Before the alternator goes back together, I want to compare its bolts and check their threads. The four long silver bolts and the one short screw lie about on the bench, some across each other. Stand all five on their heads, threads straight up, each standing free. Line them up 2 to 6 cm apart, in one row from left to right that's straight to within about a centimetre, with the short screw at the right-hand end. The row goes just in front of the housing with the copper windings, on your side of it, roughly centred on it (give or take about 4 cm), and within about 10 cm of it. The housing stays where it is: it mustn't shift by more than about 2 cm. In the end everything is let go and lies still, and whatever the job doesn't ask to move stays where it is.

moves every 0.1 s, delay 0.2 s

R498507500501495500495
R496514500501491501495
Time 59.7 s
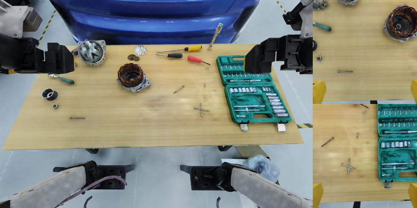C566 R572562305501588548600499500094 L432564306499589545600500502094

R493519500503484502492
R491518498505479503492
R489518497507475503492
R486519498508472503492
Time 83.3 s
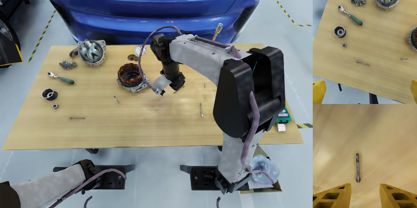C566 R521625331519598511438503578030 L413552296484588546595501532094

R509504505
R509504504
R510501504
R510502504
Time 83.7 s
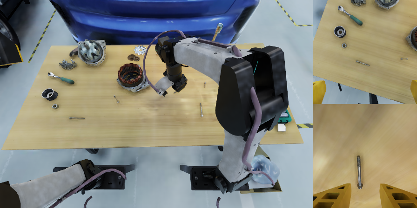C566 R523629332516598510439502579030 L413552296484588546595501532094

R510503504
R510504504
R511506504
R511505504
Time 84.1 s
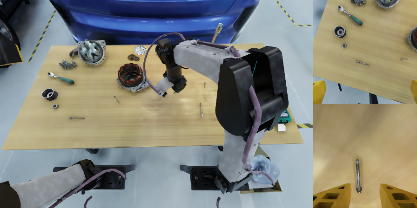C566 R523631332516598511439501579030 L413552296484588546595501532094

R511503503
R511501503
R511501504
R510500504
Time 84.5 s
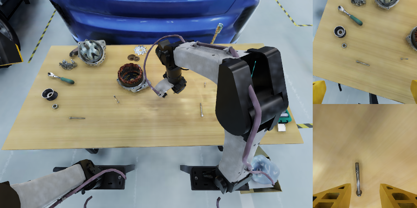C566 R523632332516598511439501579030 L413552296484588546595501532094

R510500504
R511500504
R511500504
R511500504
R510500504
R510500504
R509500504
R508500503
R508500503
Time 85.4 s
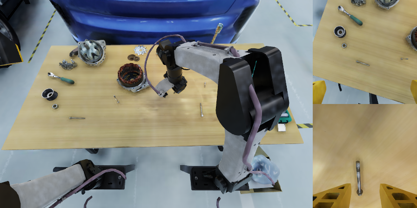C566 R523632332516598511439501579030 L413552296484588546595501532094

R507500503
R507500503
R507500503
R507500503
R508500503
R507500503
R504500502
R503501502
R503500502
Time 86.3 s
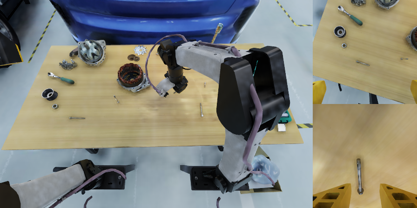C566 R524632332516598511440501580030 L413552296484588546595501532094

R503500501
R503500502
R503500502
R505504501
R508507501
R511511500
R512513499
R510513499
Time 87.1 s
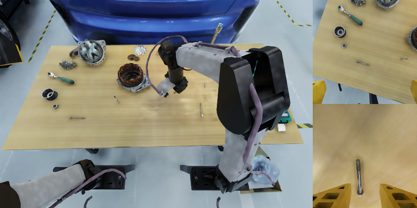C566 R525633333516598512440500580030 L413552296484588546595501532094

R508512499
R506511499
R505510499
R504509498499501498500
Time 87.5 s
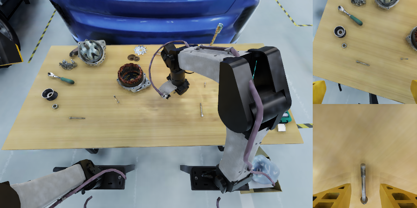C566 R527637333516598512440500580030 L413552296484588546595501532094

R504508498499501497500
R505509497498501497500
R505511496498501497500
R505513495497501497500
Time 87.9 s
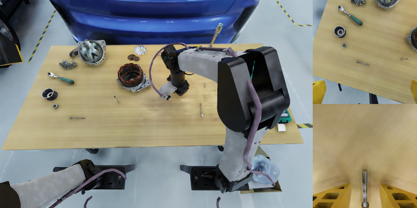C566 R528639332516598511440500580030 L413552296484588546595501532094

R506515494496501496500
R506517493496501496500
R507519492495501496500
R507521491494501496500
R508523490494501495500
R508523490494501495495
R508523490494501495495
R508523490494501495492
R508523490494501495492
R508522489494501495492
R507522489493501496492
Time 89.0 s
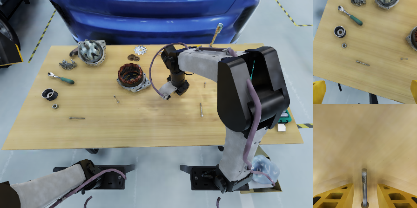C566 R528639333516598512440500580023 L413552296484588546595501532094

R507521489493501496492
R507521489493501496493
R507521489494501496495
R506521489494501496495
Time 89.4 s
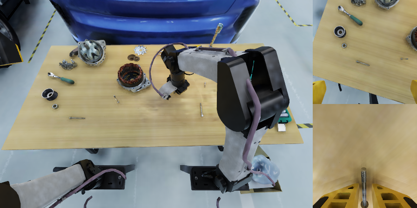C566 R528639333517598512440501580010 L413552296484588546595501532094

R507521488493501496495
R506521488493501497500
R506520488493501497500
R506520488493501497500
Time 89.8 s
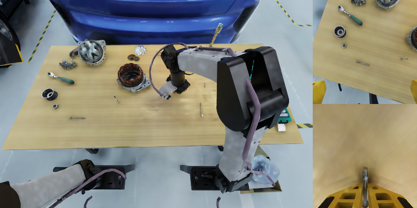C566 R528639333517598512440501580004 L413552296484588546595501532094

R503506493496501498506
R500492498500501500500
R499490500
R499481500 L499506500500496501495
R499472501 L498513499501492502495
R494463506504503506500 L497525498503485504492
R489456510507505511500 L497531495504480505492
R482453509507509517500 L496535492503476505492
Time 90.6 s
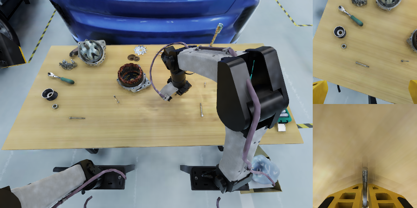C566 R529638330520598506440507580004 L412555297482587547594501535088

R477451509508513521500 L494537491503473506492
R472455506507515524500 L492538493503472506492
R469458503506516526500 L490538492503471506492
R467461501505516527500 L489536492504471507492
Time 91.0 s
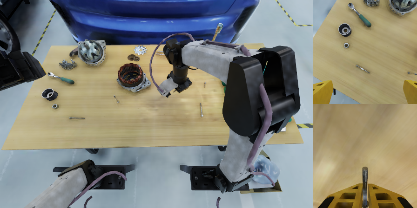C566 R525630330505600506446498584004 L413570297467583546584504554075

R467464498504517527500 L489536492504471508492
R467469494503517527500 L489535492505471508492
R467473490501517526500 L488534492505471509492
R466475489499516526500 L488533491506471509492
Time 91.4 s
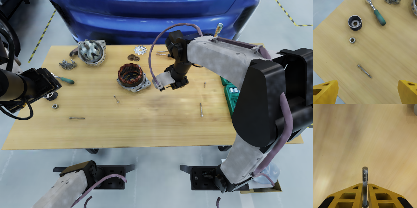C566 R516623330483598511461483590004 L412584296453580538569506572063

R465474489499516527500 L488533492507471510492
R464474488499515527500 L488534493506471510492
R463474486498515527500 L489536494505471510492
R461474484498514527500 L489536494506472510492
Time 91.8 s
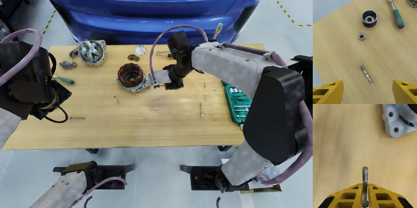C566 R509621329465592516478476595004 L411595295441575530551506586052

R461475483497514527500 L490535494507472511492
R463476483496514527500 L491534494507473511492
R464476483495514527500 L491534495507474511493
R465477482495514527500 L492533496507477510500
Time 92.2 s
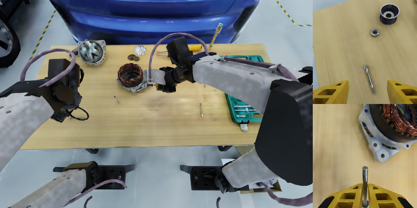C566 R498618327444579526501470595004 L410610293430570512524507597039

R465478482494513526500 L493534496507481510500
R466479482493513526500 L494532497506488509500
R467481483493513526500 L495530496503493507500
R468482483493514526500 L496523496501496506500
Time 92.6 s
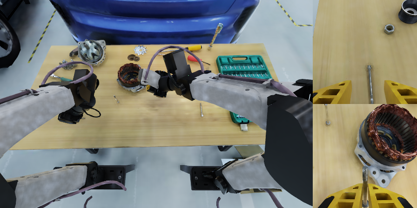C566 R488616324429562535521471593004 L408623293425566502504502600035

R470483484492514525500 L497520496499498505500
R471487486492515524500 L497511496498499505500
R473492489491516524500 L497504496497500505500
R475504490490515522500 L497500497498500505500
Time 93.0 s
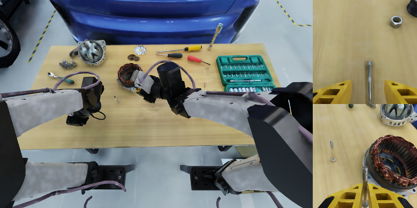C566 R479612320420542542535477591004 L408630293424565501501499600035

R477514491488515519500 L497500498498500505500
R482521494489514516500 L498500497498500505500
R485522497491512514500 L498500497498501505500
R493518500492510509500 L498499498498501504500
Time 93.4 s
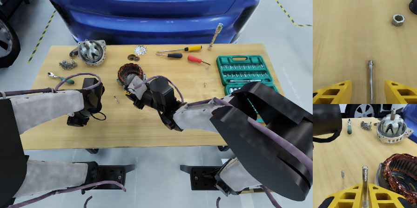C566 R468612316417522551550490586004 L408631292424565500500500600035

R498517501493507504500 L497499498498501504500
R499511501496505503500 L497498498498501504500
R498510500497503503500 L498498498498500504500
R497511499497502502500 L498498498497500504500
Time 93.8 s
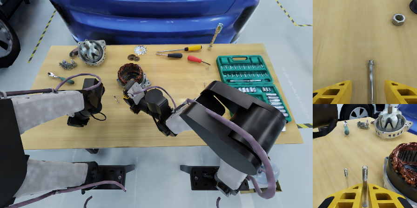C566 R467618316419520555555497583004 L408631292424565501500499600035

R497506498498502502500 L497498498498501504500
R497504498 L497498499498501504500
R497504498 L497498498497501504500
R497507497 L498498498497501504500
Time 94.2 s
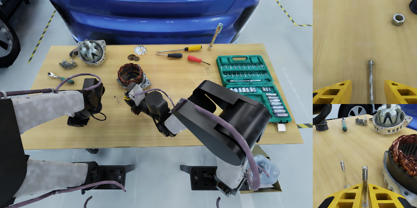C566 R467622317420520556557498582004 L408631292424565501500499600035

R497508497 L498498498497500504500
R497506497 L497498498498500504500
R497502498 L497498499498501504500
R496499498 L497498498498501504500
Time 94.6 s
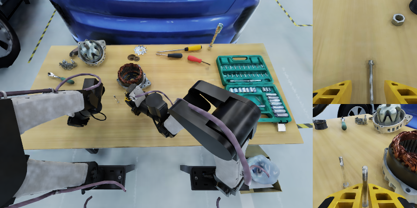C566 R467624316420520556557498582004 L408631292424565501500499600035

R496498498 L498498498497501504500
R496498498 L497498498497500504500
R496497498 L497498498498500504500
R496497498 L497498498498501504500
R496497498 L498498498497501504500
R496497498 L498498498497500504500
R496497498 L497498498498500504500
R496497498 L497498499498501504500
R497497499 L498498498498501504500
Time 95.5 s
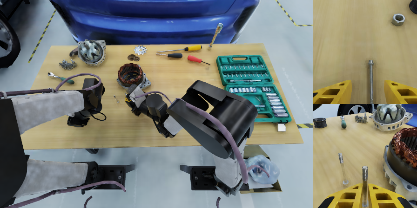C566 R467625316420520556557498582004 L408631292424565501500499600035

R498498500 L497498498497501504500
R499498501 L497498498497500504500
R499498500 L498498498498500504500
R499498500 L498498498498501504500
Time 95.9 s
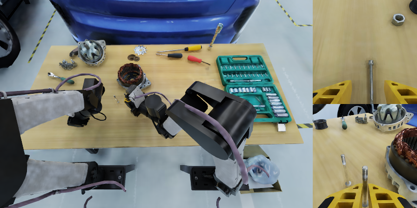C566 R466625316420520557558500582004 L408631292424565501500499600035

R499498500 L497498498498501504500
R499498500 L497498498497501504500
R499498500 L498498498497500504500
R499498500 L498498498498501504500
L497498499498501504500
L497498498497501504500
L497498498497500504500
L498498498498500504500
L497498498498501504500
L497498498498501504500
R500502501 L498501499497501505500
R500505501 L499504501497501505500
R500510501 L500509503497501506500
R500515501 L500510504498501506500
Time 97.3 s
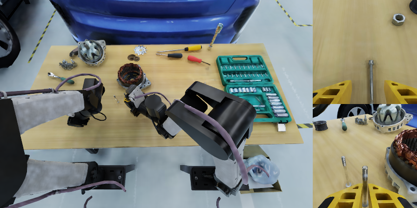C566 R466624316420519557558500582004 L408632292424565501500500600035

R500515501 L499510503499501506500
R500513502 L498509502499500506500
R500512502499499499500 L498509499498500506500
R500512502499499498500 L498509497497500505500
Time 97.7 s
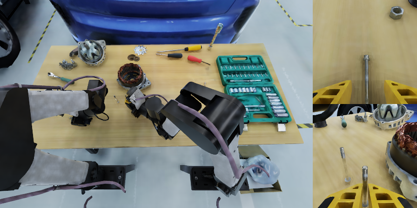C566 R467629315420519557558500582004 L409636294423564501501499600035

R500514501498500498500 L498507495497500505500
R501518501497500497500 L498506493495501505500
R502518501497500496500 L498506492494501505500
R502518500496499496500 L498506491494501505500
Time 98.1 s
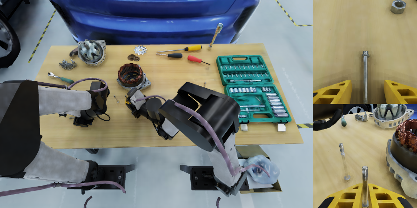C566 R466629316420518557558500582004 L409639294422563500501500600035

R502515500497499497500 L498506491494501504500
R501512500497499497500 L499507492495500503500
R501509501498500497500 L499507492495500502500
R501507502 L500507492495500501500
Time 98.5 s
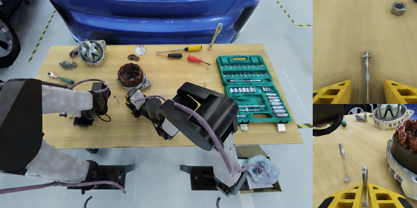C566 R466629316420518557558499582004 L408638294421561500501502600035

R501507501498500498528 L500507492495501501500
R501507501498499498528 L500507493495501501500
R500504501499499499515 L500507492495501501500
R501504501 L500507492495501501500
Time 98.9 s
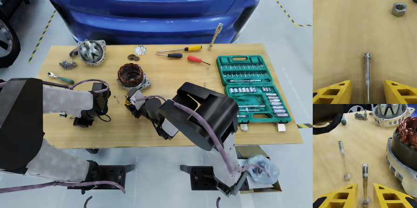C566 R466630316420519557558500582022 L408638294420560500501501600035

R501504502 L500507493495501500500
R501504502 L500507493495501500500
R501504502 L501507493495501500500
R501504502 L501507493495501500500
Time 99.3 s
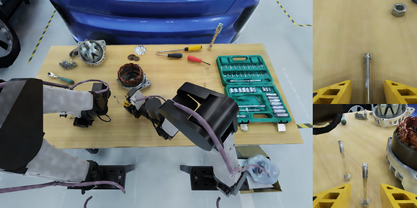C566 R466630316420520557558500582030 L408638294420560500501501600035

R501504502 L500507492495501500500
R500504501 L500507493495500500500
R499502500 L501507493495501500500
L501507493495501500500
L501507493495501500500
L501507493495501500500
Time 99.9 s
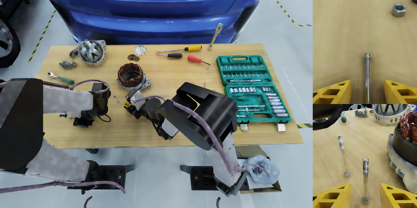C566 R466632315420521556558500582030 L408638294420560500501501600035

R499499501 L501507493495500500500
R499499501 L501506493495500500500
L501506493496500499500
L501507495496500499500
L501507494496500499500
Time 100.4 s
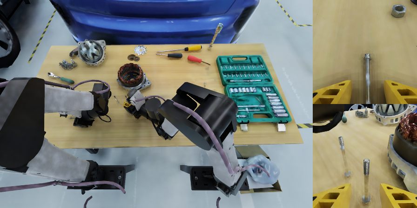C566 R466631315420521556557500582030 L408638294419559500501502600035

L501507494496500498495
L501507495497500498495
L501507495497500498492
L501507494496500498492
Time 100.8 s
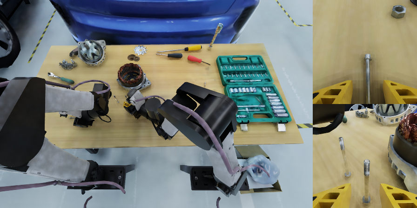C566 R466631315420521556557500582030 L408638294419558500501502600032

L501507493496500498492
L502507494496500497492
L502507494496500497492
L502507495497500497492
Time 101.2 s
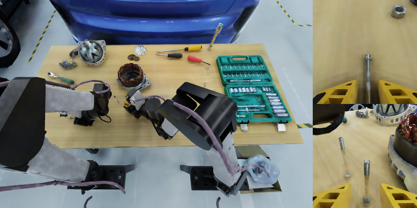C566 R466631315420521556557500582030 L408638294418558500501502600020

L502507495497500497493
L502507495497500497495
L502507494496500497495
L502506494496500497495
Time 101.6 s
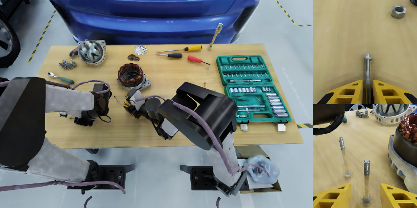C566 R466631315420521556557500582030 L408638294418558500501502600009

L502506495497500497500
L502506495497500497500
L502507495497500497500
L502500498499500496506
L503494502501499495500
R503497499 L503486502502500495500
R506495497 L503479504503500495500
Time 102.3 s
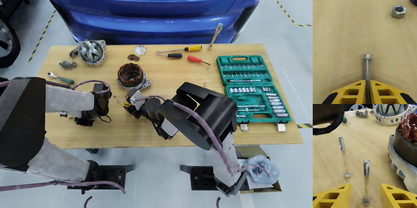C566 R466631315420521556557500582030 L408638293419558500501503600004

R512491493496502498500 L502472508504500493500
R518487488492504496500 L501468511504500490500
R525477488489507496500 L502466516506499485500
R529467492488509497500 L504467517506500481500
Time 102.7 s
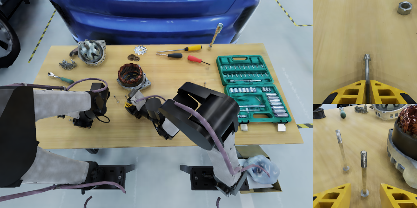C566 R468634314421527555557501582030 L410635291423564497502506600004

R534470495486511497500 L507470518506500478500
R538474498485513496500 L510472519505501477500
R538479499485513496500 L514474520505501476500
R538481499485513496500 L516475521505501476500
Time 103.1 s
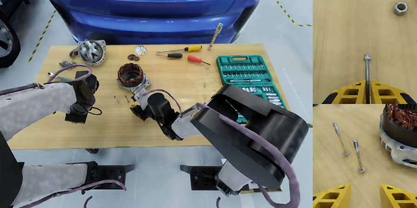C566 R477629311428545553563509577030 L411628293437578496500505600004

R537482499485513496500 L517476522506501476500
R535479502486513496500 L518476522506501476500
R531474506488512498500 L519478521506501475500
R529471508489512498500 L520481521505500475500
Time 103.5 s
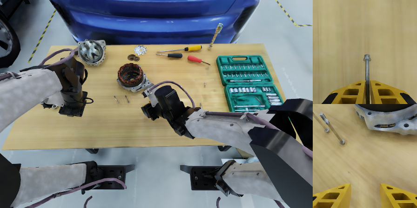C566 R493629308445569547575517563030 L417622297462592496500505600004

R529474506489511497500 L521485521504500475500
R528476505488511497500 L522486521503501475500
R528477504488510497500 L522486521503501474500
R528477505488510497500 L522486522504501474500
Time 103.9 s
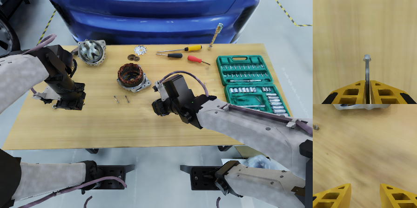C566 R506627308459583538585520549030 L423618301486599496500504600004

R528478504489510497500 L522487522504500474500
R528480505489510496500 L523486521504500474500
R529484503487510495500 L523486521504500474500
R530488503486509494500 L523486522505500474500
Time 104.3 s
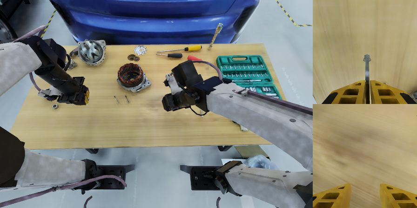C566 R518623307470592525592520535030 L430617305512599495501505600004

R531493502485509493500 L523488522505500474500
R532494502485509493500 L523489522505500474500
R532494502486508492500 L521494521504500475500
R534495502486508491500 L519498520505499475500
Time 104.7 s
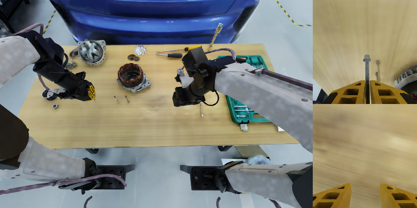C566 R529620306481598507597518519030 L437616310537593495501505600004

R535496502486507491500 L514504516505499478500
R537498502485507490500 L510507514505499481500
R537500502486506490500 L506511511505499487500
R537503502486506490500 L503515508504499492500
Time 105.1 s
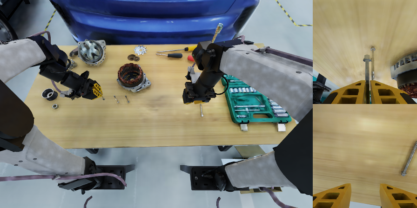C566 R538619306487599490599513506030 L442619313554584495501505600004

R534510501489504490500 L501516504502499495500
R530514501491503492500 L500515502501499497500
R521511499494500494500 L499510501
R514512500498499496500 L499504501
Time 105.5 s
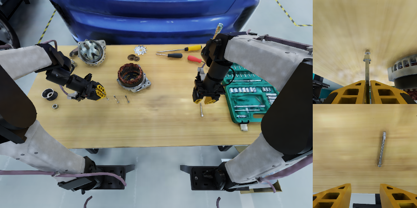C566 R549621306494596474600505495030 L443624314560580497502502600004

R508512500500497497500 L499500502
R505514498500497497500 L498500503
R505516494498498497500 L498500503
R505514491497498498500 L498500503
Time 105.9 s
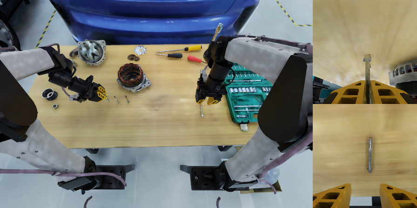C566 R553625308496596473600502494030 L443626314560580497502503600004

R504512491496498498500 L498499503
R504512491497498498500 L498499503
R503514491497498498500 L498499503
R503514491497498498500 L498499503
